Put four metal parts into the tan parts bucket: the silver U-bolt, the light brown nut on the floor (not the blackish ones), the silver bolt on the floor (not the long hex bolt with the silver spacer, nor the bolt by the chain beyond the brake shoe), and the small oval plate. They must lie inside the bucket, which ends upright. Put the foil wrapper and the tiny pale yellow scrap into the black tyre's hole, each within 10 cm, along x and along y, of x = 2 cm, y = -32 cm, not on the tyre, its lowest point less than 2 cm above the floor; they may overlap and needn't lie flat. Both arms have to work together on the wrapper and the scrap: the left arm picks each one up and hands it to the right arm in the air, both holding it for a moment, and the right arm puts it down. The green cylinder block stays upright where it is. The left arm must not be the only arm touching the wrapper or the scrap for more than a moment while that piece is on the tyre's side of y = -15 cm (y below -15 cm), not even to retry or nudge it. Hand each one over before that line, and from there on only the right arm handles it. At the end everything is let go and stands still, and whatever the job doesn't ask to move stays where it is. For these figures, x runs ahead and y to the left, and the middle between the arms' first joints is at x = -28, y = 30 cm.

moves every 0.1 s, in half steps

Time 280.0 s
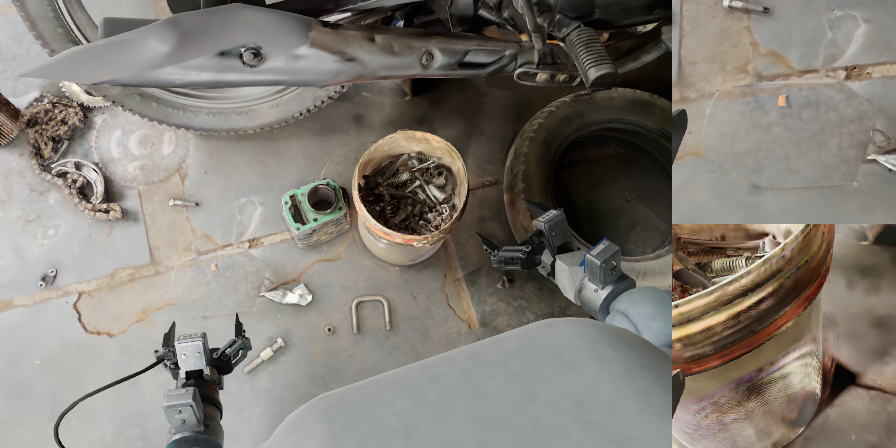C575 R569738320451556566581501559101e634651197 L448740279486561578599505514101e465664134

R496480486501498498500 L485476493501502496500
R492460472501494496500 L470452488502502494500
R474466462502490492500 L444456492504504493500
R461482458503488490500 L434474502507504490500e444488497
R451496457501488490500 L421496504505504491500e439500506
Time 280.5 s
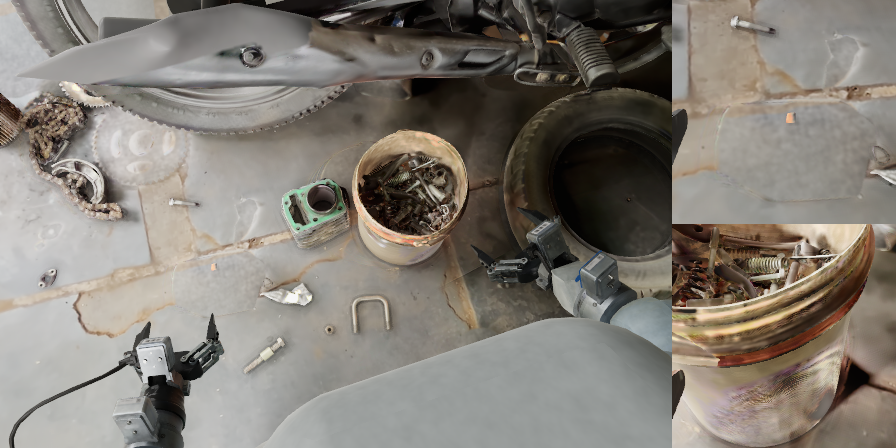C575 R565733314450558564577496564101e635645194 L440732278493559581599496511101e459660132

R448504458501486490500 L424508507502504492500
R445510461501486492460 L421512510502502494460
R448516460499486491460 L423514511500502494460
R448518465499486491460 L425522512497500497460
R449518469499486491460 L426526516494498500476
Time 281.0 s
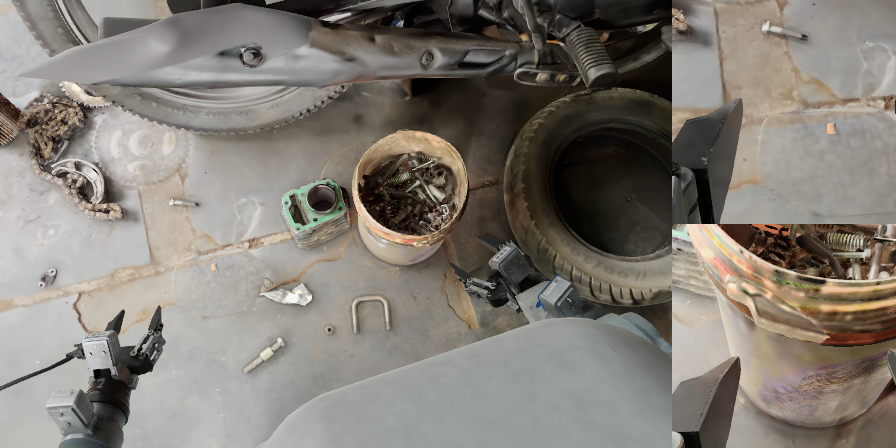C575 R552737304448563557567488573055e636646196 L421735280499559581599489509058e446665138

R450522471496488492468 L435534519489498503488
R449526475494488494480 L437536520486496504495
R450530478492488491493 L439538520486496504500
R452534480492488491500 L443538522484496503500
R452534480492488491500 L441538521484496503500
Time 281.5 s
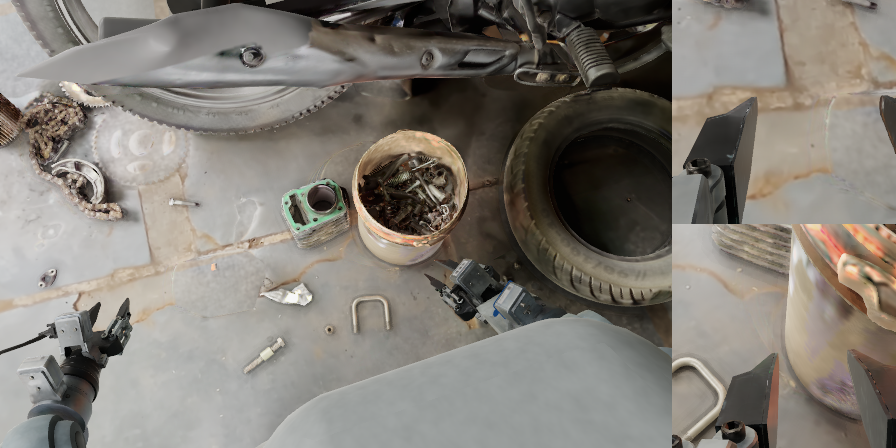C575 R540745298448571548558488581029e635654202 L406745285495569572599493513049e436671147

R456538482490486491500 L442536523486498504500e442510542
R456538480490486491500 L441540521489498503500e438502543
R457538482493486489500 L439540518487498502500
R454538479492486491500 L441542515487496502500
R452536478492486491500 L441536519489496503500
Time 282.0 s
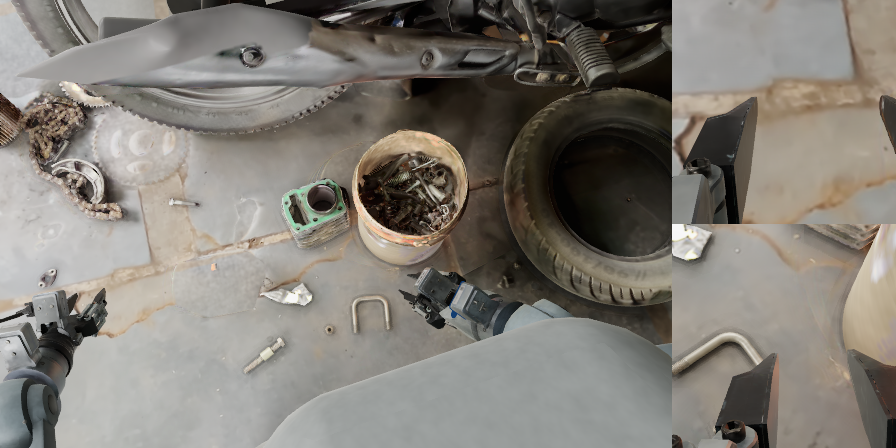C575 R529754293450579536546489588029e632665211 L392754291492576564599497515049e423674159

R454538479492486491500 L442538517487498500500e444496549
R452538478494484492500 L439538518487498500500e439490552
R454540479494484492500 L436538515487498502500
R455538477492484493500 L445540514487498502500
R456538480492486493500 L443540515489496503500
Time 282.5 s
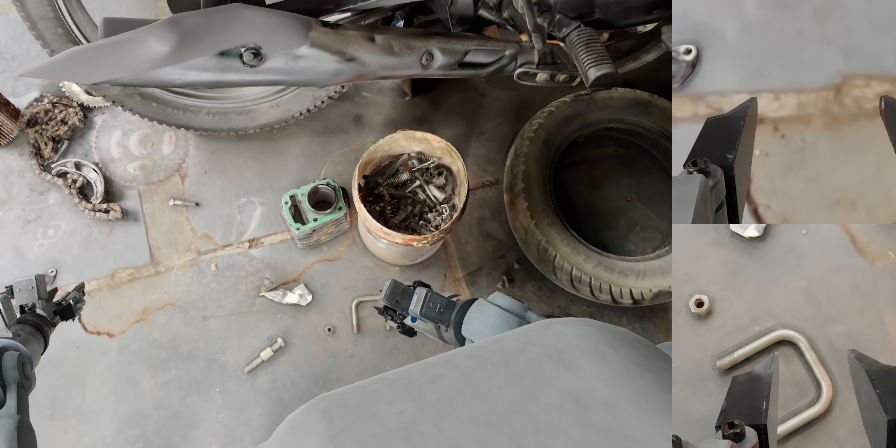C575 R519763288452584525535492593029e627674220 L380763295491582556599499517049e413674170

R457540482494486492500 L439538518489496501500e458492560
R456540480494484492500 L440540516487498500500e455488561
R459538478494484494500 L436538515489498503500
R459540478492486493500 L443540515489496501500
R462542480491488495500e422542469 L441542513487496500500
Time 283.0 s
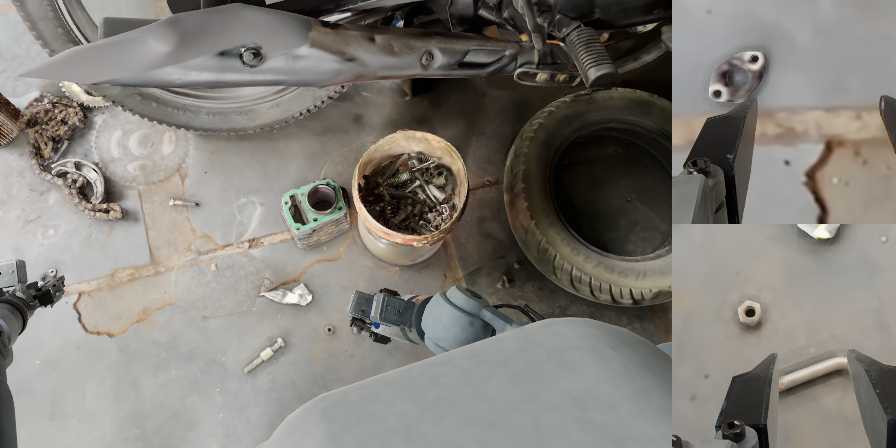C575 R507773283455588513519495598029e612686219 L365773300489587547598502519049e406674186

R478528489495494496500 L463526509492498499500e479492546
R483524494497494497500 L468522509494498500500e479488539
R478524491495492496500 L467526506493500502500
R475526488495492496500e464518501 L463524509495498503500
R483518493499494497500e468514488 L477518507
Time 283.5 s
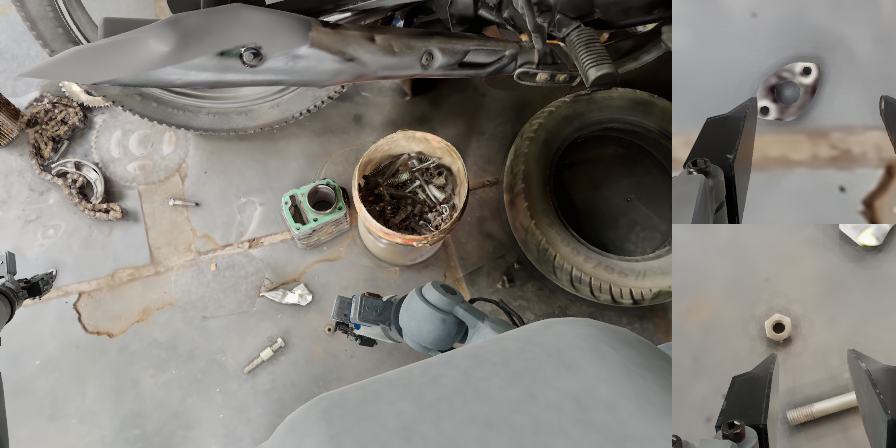C575 R501779281457590507512498599029e603691219 L357779303488590543598503520049e402673198

R488516492498496499500 L486518504496498499500
R492518493 L486516504e491492527
R489516494498498499500 L486514506e490492524
R489512496498496499500 L485512501497500503500
R492512499e474508490 L483510501
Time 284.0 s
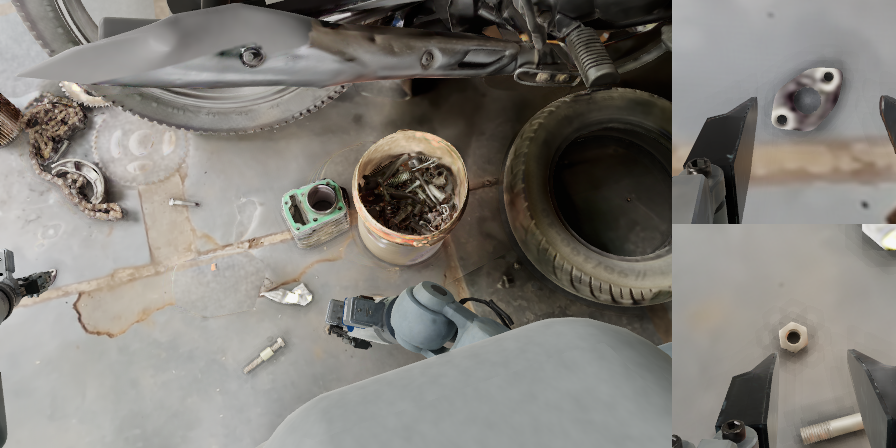C575 R500783279458591505510500599029e600692219 L354782304488591541598503521049e401673203

R490512497498496499500e472508483 L490512505
R490514491 L491514503498500499500
R497510497 L493508502
R497504501 L495502503
hold
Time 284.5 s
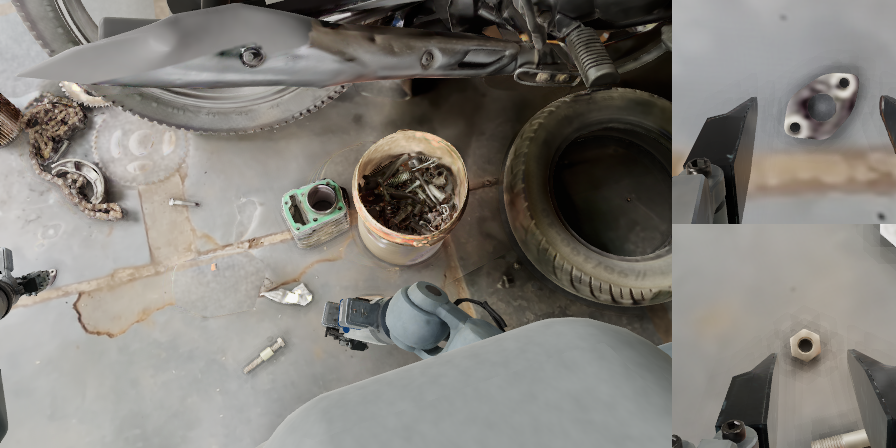C575 R498785278458591503509501600029e596694217 L352784304488591540598504521049e402673206

Le493492502
Le493492502
L494498498
L494498498
hold
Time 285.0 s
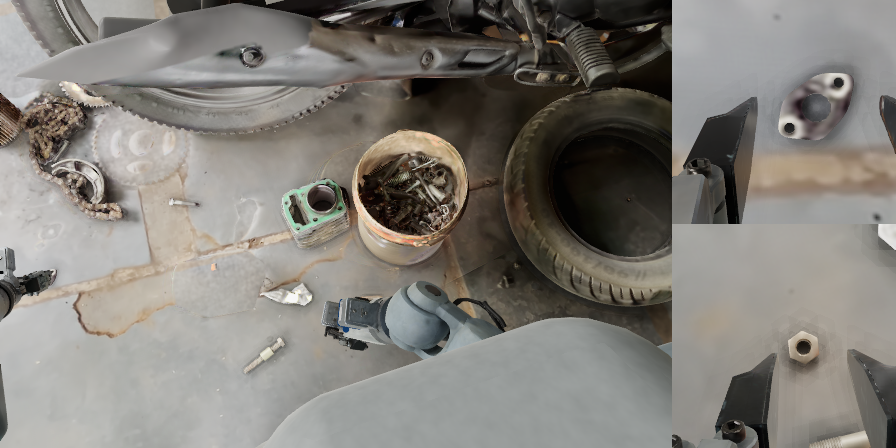C575 R498785278458591503508501600029e596694217 L353785305488591540598503521049e401673207

hold
hold
hold
hold
hold
R499514497500496500500
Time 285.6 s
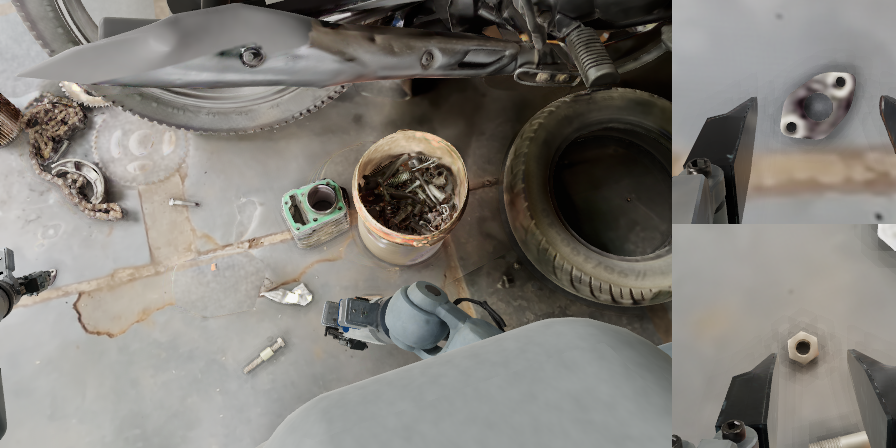C575 R498785279458591503508501600029e596694218 L353785304488591540598503521049e401673207

R495528496500492500500
R496532494500492500500
R497518495
R499514496
R497514497
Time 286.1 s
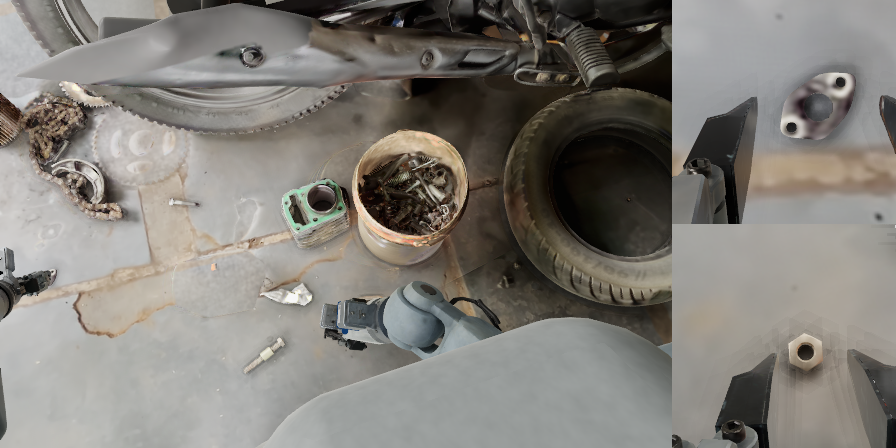C575 R497791278458591502504500600029e595695219 L353785304488591540598503521049e401673207

R497516497
R495516496498498499500
R495516496
R495514496e486504498
R497510495e491502495
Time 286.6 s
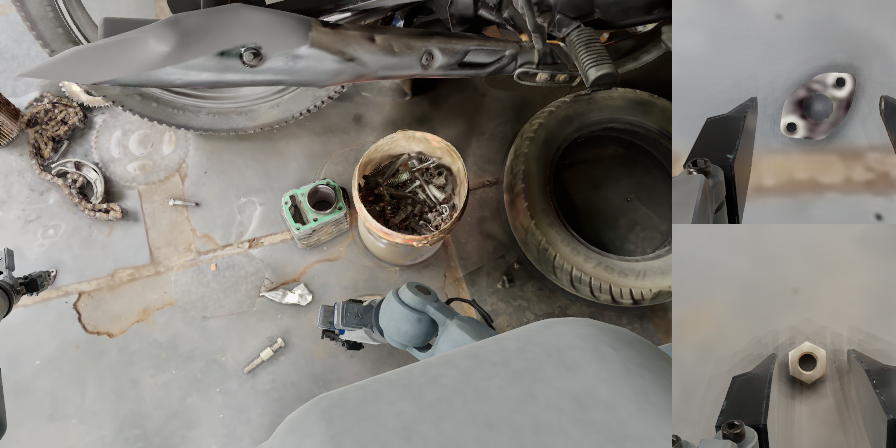C575 R496794279458591501503500600029e592696220 L353785305488591540598503521049e401673207

R501504496
R504502495
hold
hold
hold
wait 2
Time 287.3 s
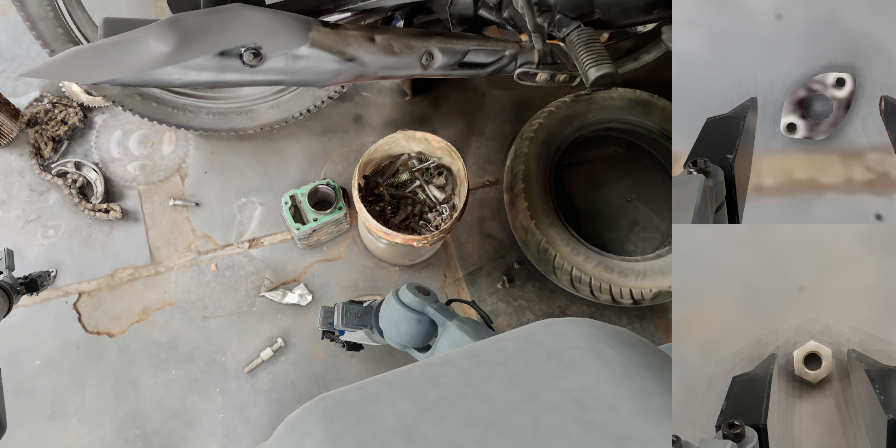C575 R496794278458591501503500600029e592696220 L353785305488591540598503521049e401673207

hold
R500500500500498500471
R500500500500498500471
R499500502500500500482
R497500501500500500487
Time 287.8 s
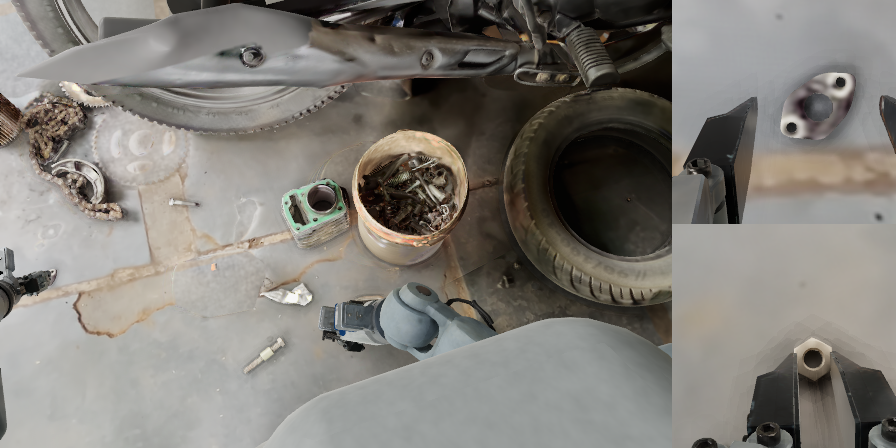C575 R496795278458591501503501600014e592696220 L353785305488591540598503521049e401673207

R497500501500500500487
R497500501500500500487
hold
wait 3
R507472504
R515444507500498500490
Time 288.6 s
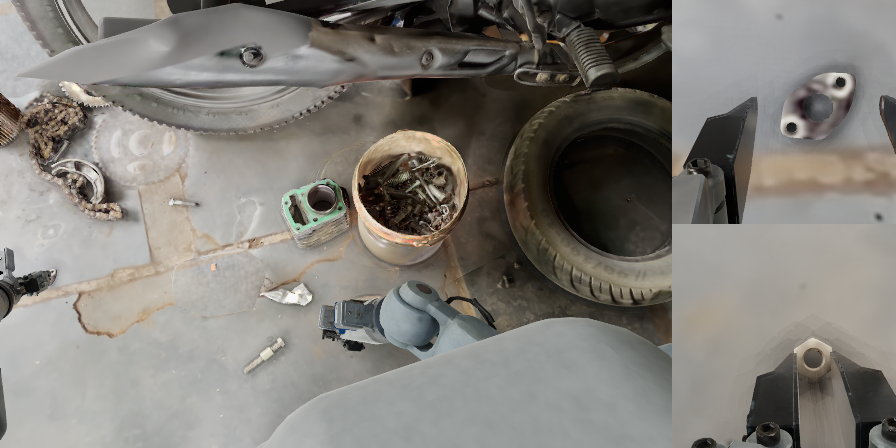C575 R497791278458591500503502600014e594695221 L353785305488591540598503521049e401673207

R520412523499494502490
R526398531497490503490
R528388549497490503490
R530388552497490503490e524496535
R528390555497488503490e516498535
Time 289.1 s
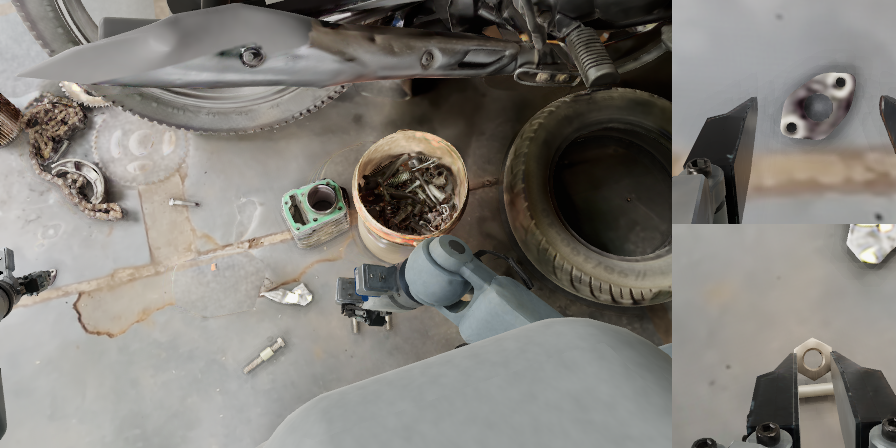C575 R504767285458590490493508599014e604693230 L353785305488591540598503521049e401673207

R530392556496490505490
R534392563499490504490
R537394560499488504490
R537396562499488504490
R540402565499490502490
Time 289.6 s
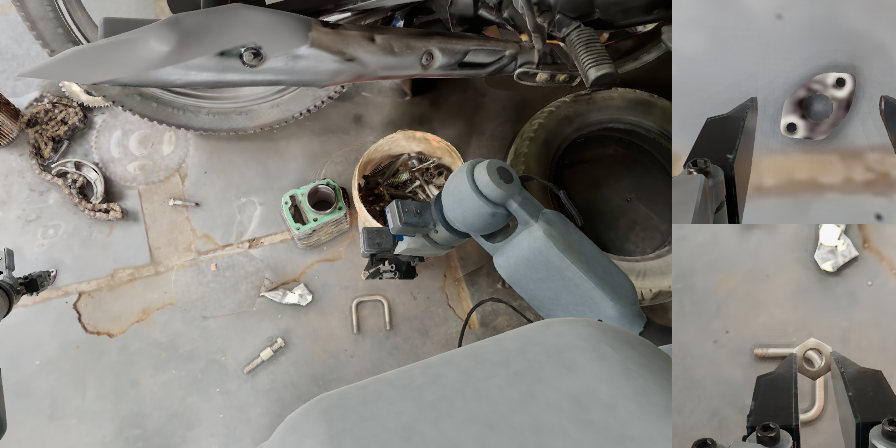C575 R513741297456588481482512598014e611689247 L353785305488591540598503521049e401673207

R543410575502490501490e554448601
R548418580504490501490e567426612
R550452581508490496490
R543482570506492494490
R536506558502492492490e519458552
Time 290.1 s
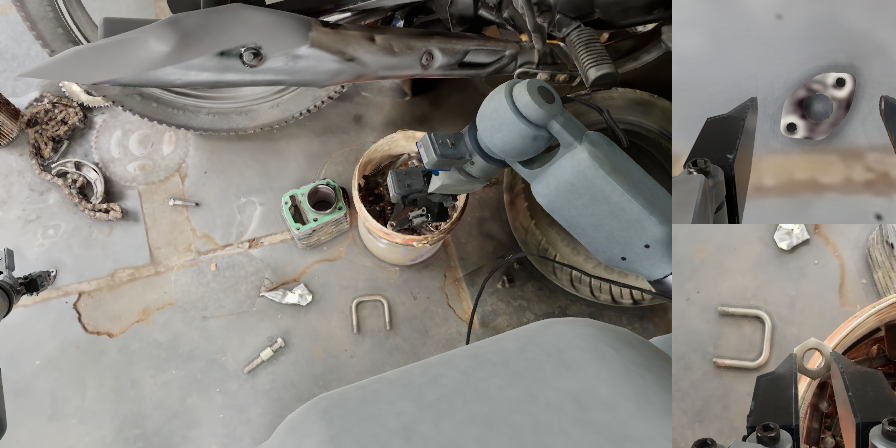C575 R522727313458588480475510596014e621677266 L353785305488591540598503521049e401673207

R539520561505492491490e517458552
R540532559505492491490
R535538553502494492490
R532546550502494492490e502474539
R528550545502494492490e504470541
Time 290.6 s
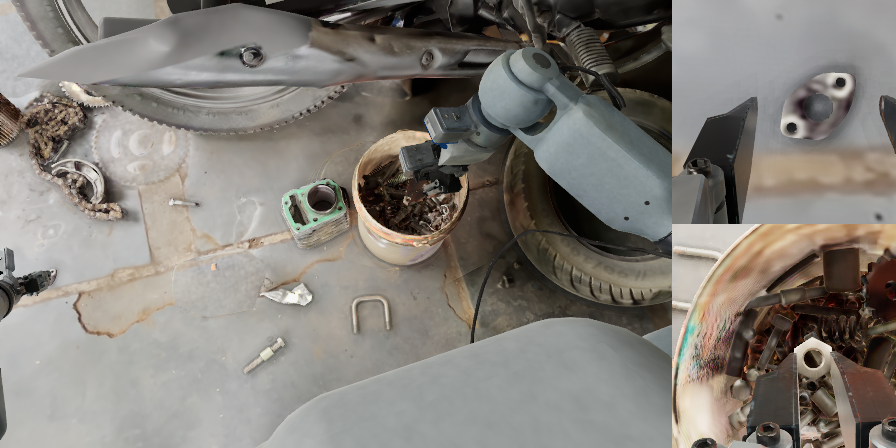C575 R530736328466592480468509594014e622670277 L353785305488591540598503521049e401673207

R530558539503494490490
R521562532501494492490
R511540518e497484522
R506534513e503478522
R510538514503498497490
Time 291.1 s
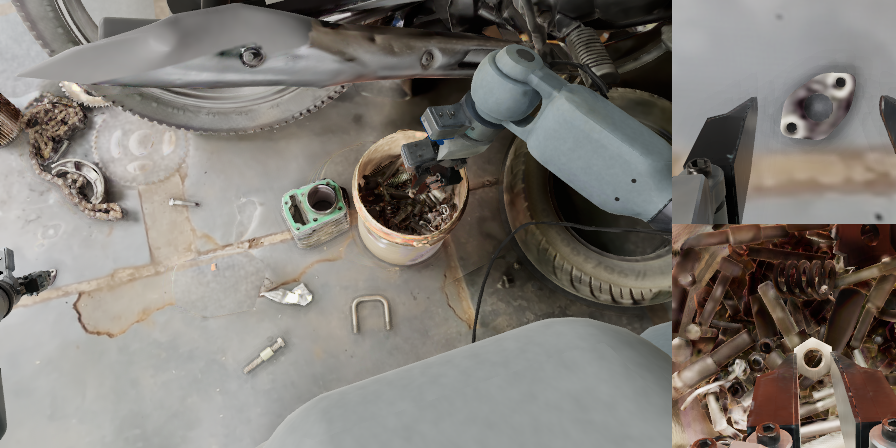C575 R534747334470593480465509593014e621666283 L353785305488591540598503521049e401673207

R510542507
R503526503
R503522503e500488515
R500524500e501484517
R506522502
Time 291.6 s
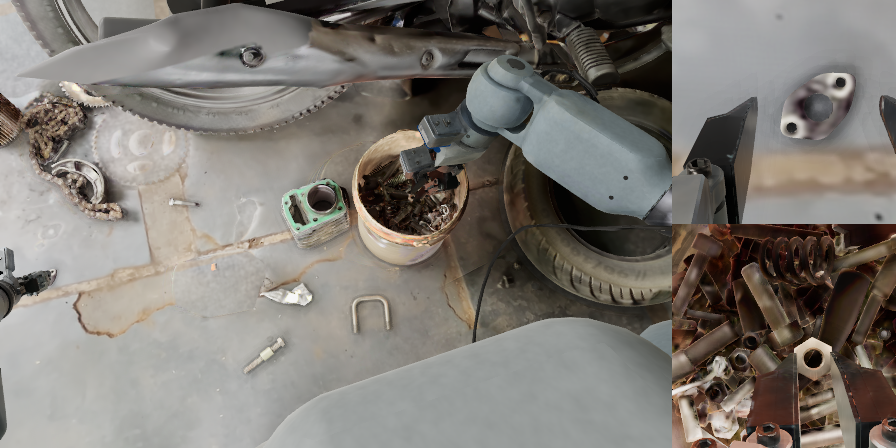C575 R534754334471594480465509593014e620666285 L353785305488591540598503521049e401673207

R503516503
R499516502
R497516501501500498490
R503520499e496492511
R508522496e500488513
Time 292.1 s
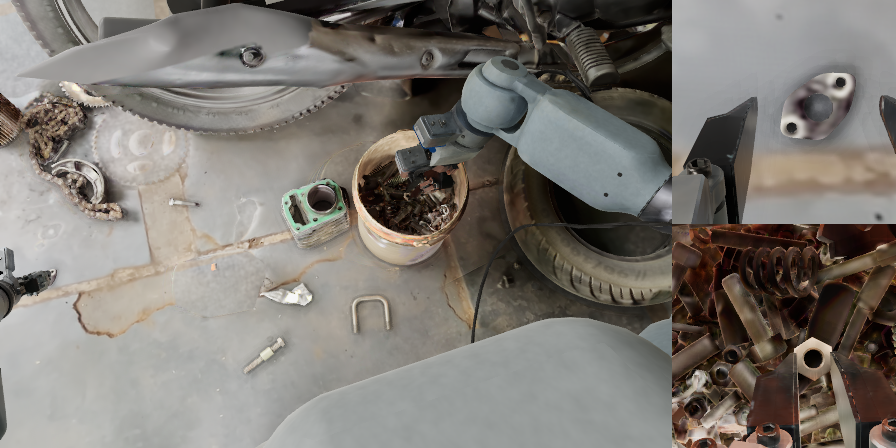C575 R532756335470593480464508593014e619665287 L353785305488591540598503521049e401673207

R514520494
R516520495
R514518494
R514518494
R516518495
R516518495
R514518494
R514518494
R517518493
R517518493
R514518494
R514518494
R515518492
R517518493499500496516 L501514498500502500500
R515516492499500496516 L503526497500504500500
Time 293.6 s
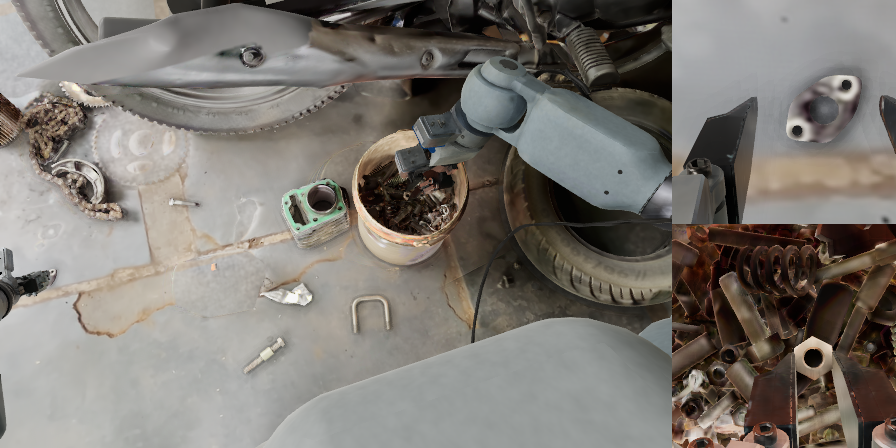C575 R533757335471594480464508593020e619664288 L352786304488591540598504520049e401673207

R515516492497500497513 L506532496498504499500
R508508496 L507522498
R501498503 L502516501
R497494501e505486510 L502516501
R496494501e505484510 L506520502500502500500
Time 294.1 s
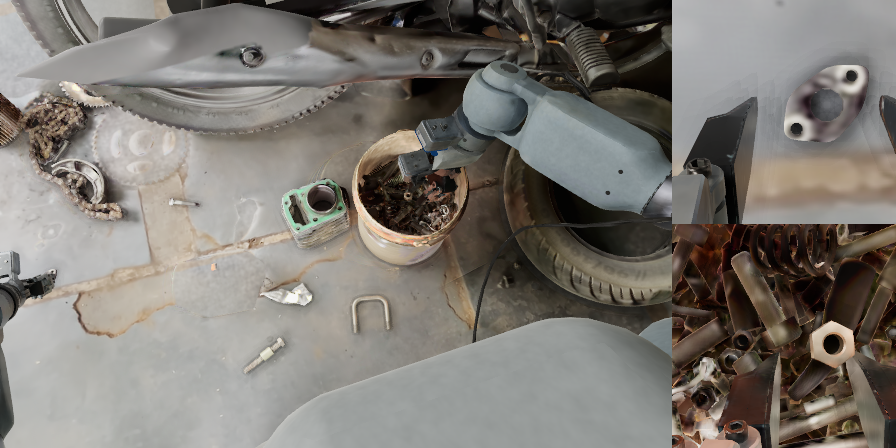C575 R534758334472594479464510593028e619664288 L353790304489591540598504519049e403674211

R501496504 L504518501
R500496500 L504518501
L504518501
L504512501
L504506499
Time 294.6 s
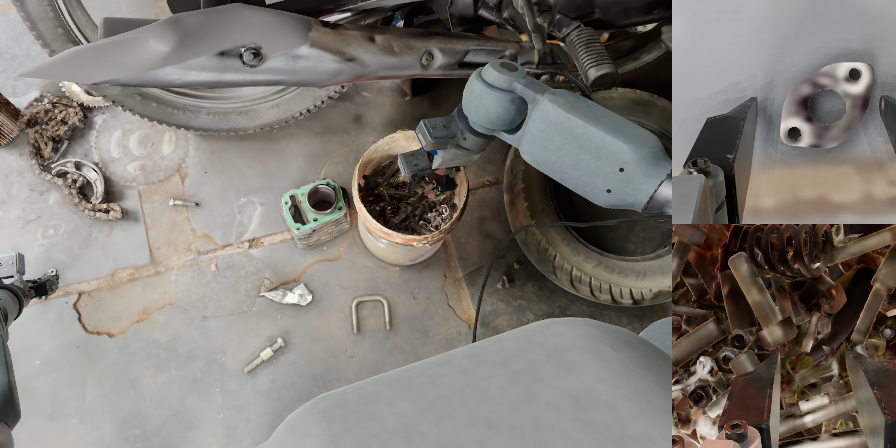C575 R534758334472594479464510593028e620663288 L353794305489591540598504518049e404675214

hold
L504502501
hold
L504502501
L504502501
